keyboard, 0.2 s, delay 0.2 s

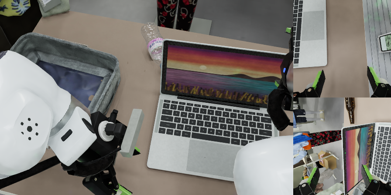R 249 464 419, 14 62 77, -11 79 -61, 88. L -28 655 279, 60 79 -15, -17 -5 -98, 88. Camera 747, 0 81 58, 100 0 0

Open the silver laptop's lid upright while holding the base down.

esc
